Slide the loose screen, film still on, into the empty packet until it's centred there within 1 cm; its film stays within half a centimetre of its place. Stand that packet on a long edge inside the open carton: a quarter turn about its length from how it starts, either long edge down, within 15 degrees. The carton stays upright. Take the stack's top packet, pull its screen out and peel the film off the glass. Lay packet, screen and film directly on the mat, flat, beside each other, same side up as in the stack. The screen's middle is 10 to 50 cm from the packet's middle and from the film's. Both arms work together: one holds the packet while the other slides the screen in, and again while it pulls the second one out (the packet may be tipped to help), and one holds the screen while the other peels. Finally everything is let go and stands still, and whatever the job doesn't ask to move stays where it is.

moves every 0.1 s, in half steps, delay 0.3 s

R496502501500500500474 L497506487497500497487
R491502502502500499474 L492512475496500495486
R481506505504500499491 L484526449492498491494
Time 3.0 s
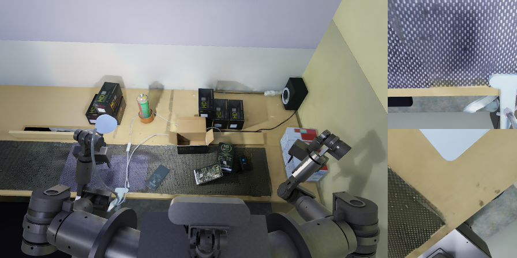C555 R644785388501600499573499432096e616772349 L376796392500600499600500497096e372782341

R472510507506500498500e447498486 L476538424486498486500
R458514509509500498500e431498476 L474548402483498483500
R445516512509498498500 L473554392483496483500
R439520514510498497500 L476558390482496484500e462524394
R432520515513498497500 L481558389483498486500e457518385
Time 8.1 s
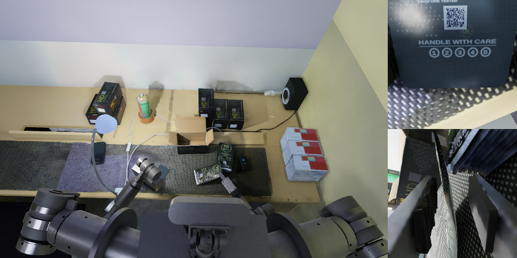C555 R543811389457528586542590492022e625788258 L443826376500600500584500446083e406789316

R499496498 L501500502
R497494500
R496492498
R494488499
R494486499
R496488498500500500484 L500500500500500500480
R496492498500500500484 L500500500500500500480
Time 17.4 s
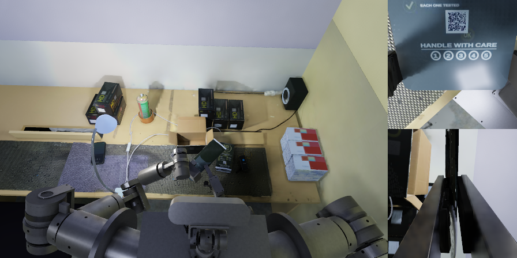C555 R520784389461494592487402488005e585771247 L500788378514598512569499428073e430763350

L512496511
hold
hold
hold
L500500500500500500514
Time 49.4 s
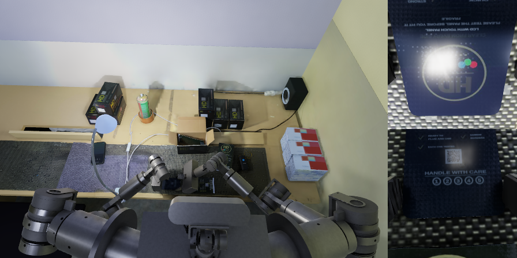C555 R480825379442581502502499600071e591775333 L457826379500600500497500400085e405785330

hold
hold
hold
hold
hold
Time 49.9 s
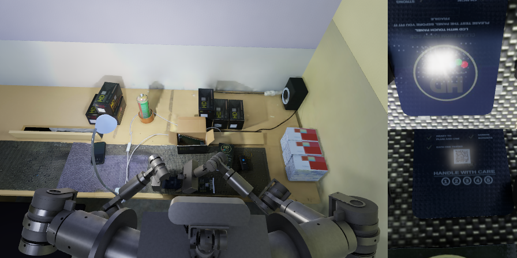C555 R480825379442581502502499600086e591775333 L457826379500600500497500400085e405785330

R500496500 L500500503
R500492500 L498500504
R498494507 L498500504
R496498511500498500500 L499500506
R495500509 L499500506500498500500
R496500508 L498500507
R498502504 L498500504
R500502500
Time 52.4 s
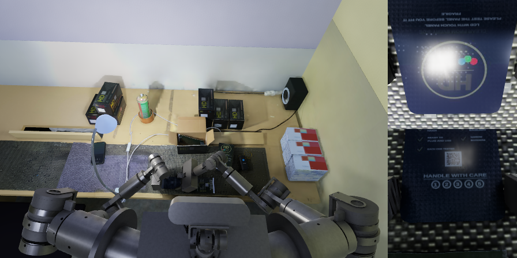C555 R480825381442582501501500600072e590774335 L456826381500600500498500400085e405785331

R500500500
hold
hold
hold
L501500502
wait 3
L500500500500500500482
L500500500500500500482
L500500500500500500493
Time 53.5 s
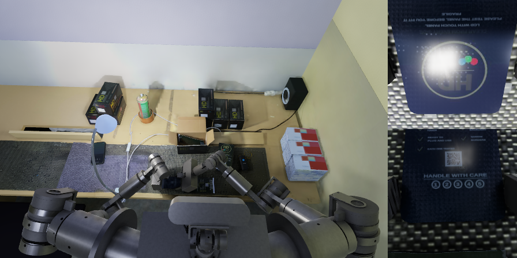C555 R480825381443582501501500600073e589774335 L456826381500600500498500400085e405784331

L500500500500500500495
L500500500500500500495
L500500500
L500500500500500500506
L500500500
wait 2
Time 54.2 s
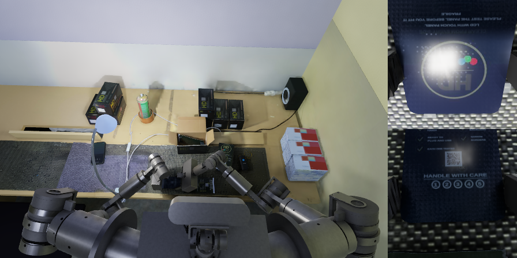C555 R480825381443582501501500600073e589774335 L456826381500600500498500400071e405784331

L500500500500500500514
L500500500500500500512
hold
hold
hold
hold
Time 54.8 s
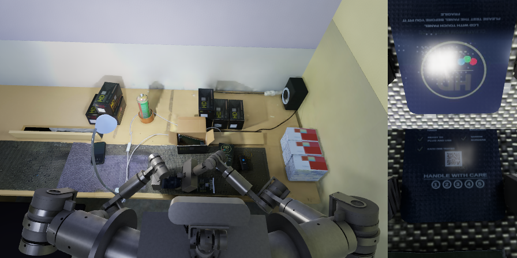C555 R480825381443582501501500600073e589774335 L456826381500600500498500400084e405784331

L500500500500500500483
L500500500500500500483
L501500502500500500493
L500500500500500500495
hold
hold
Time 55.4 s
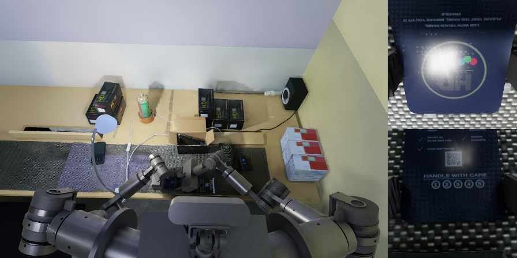C555 R480825381443582501501500600073e589774335 L456826381500600500498500400071e405784331

L500500500500500500507
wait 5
L500494500499500506500
L500486500500500513500
L501480502500500513500
L501478502500500510500
L487474503502500499500
L476472502501500489500
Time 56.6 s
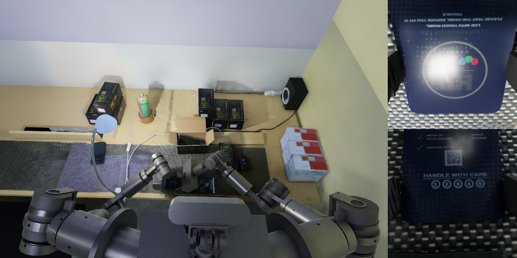C555 R480825381443582500501500600073e589774335 L456824381494600500498500400070e407783332

L472480500498500488500
L474484500498500491500
L486490501
L496498501
hold
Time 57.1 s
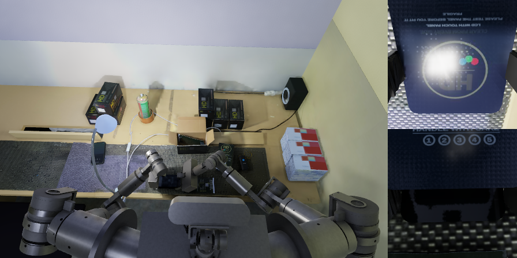C555 R480825381443582500501500600073e589774335 L452818381498600500498500400070e405783333

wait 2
R504496505
R506494508
R505494522
R505496535
R506498555
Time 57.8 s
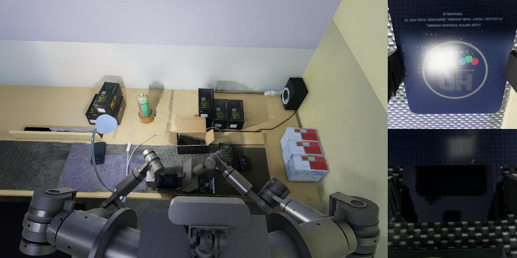C555 R480825381443582500501500600073e589773336 L450817381499600500498500400070e404784333

R506498567
R506496570
R506496567
R505498550 L499514493
R504498533 L500528484
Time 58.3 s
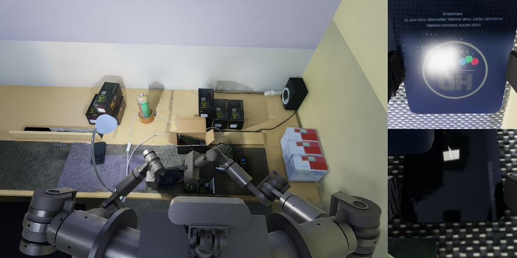C555 R482825394443582500501500600073e588768343 L450817381499600500498500400070e404784333

R505502519 L499536480
R506504511 L499536480502500499500
R504504505 L498526488
L499518496
L500508500
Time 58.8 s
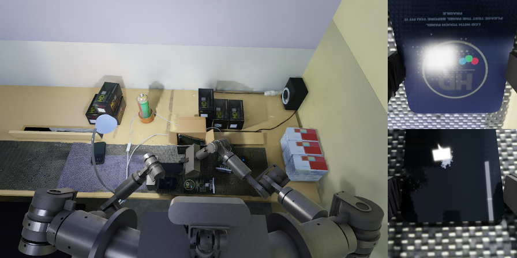C555 R484825404443582500501500600073e587762349 L451823378500600500497500400070e402785330

hold
hold
hold
R500500500500500500514 L500500500500500500514
R500500500500500500512 L500500500500500500513
hold
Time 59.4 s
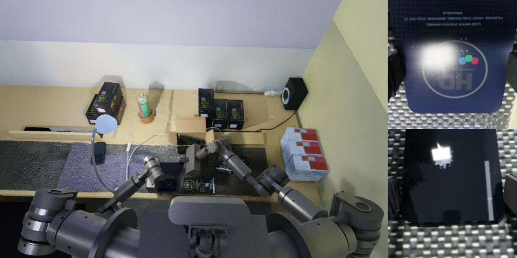C555 R484825404443582500501500600073e587762349 L450826377500600500497500400070e400787327

hold
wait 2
R500496500
R503494500 L500498500
R514474499 L499484498
R526456497 L499470498
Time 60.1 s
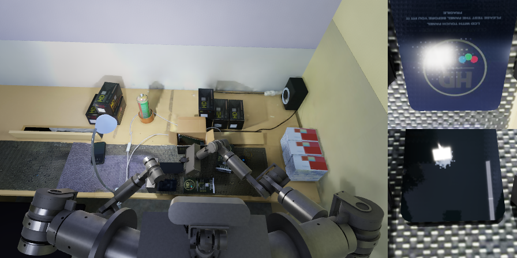C555 R484825404443582500501500600085e587762349 L450826377500600500497500400083e400787327

R544442481 L498458494
R559432464 L494450489
R562434462 L495460491
R559436464 L496474493
R542454476 L499486496
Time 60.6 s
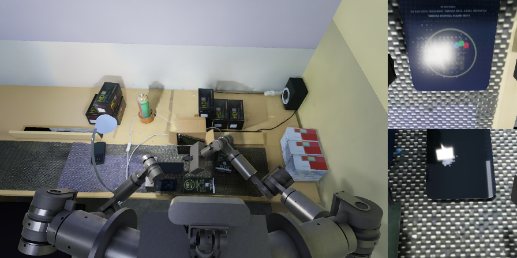C555 R491814401443582500501500600085e593766349 L449819376500600500497500400083e402786329

R525472487e508512488 L502496499
R511488494e498508488
hold
hold
hold
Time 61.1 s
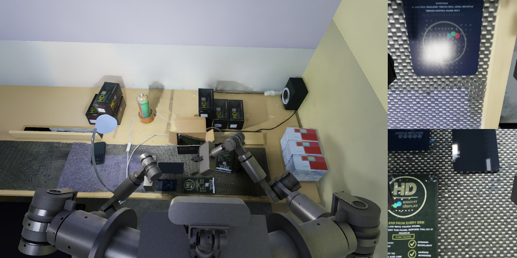C555 R503801394443582501501500600084e602772346 L449814375500600501497500400083e403785329

hold
hold
hold
hold
hold
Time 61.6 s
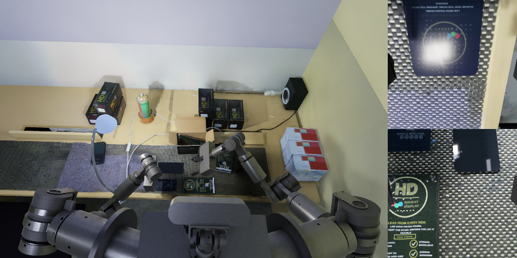C555 R503801394443582500501500600084e601772346 L449814375500600501497501400083e403785329

hold
hold
hold
hold
hold
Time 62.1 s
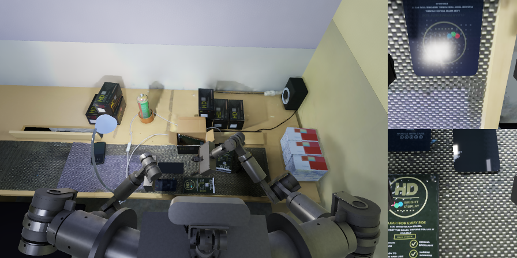C555 R502801394443582500501500600084e601772346 L449814375500600501497501400083e403785329

done
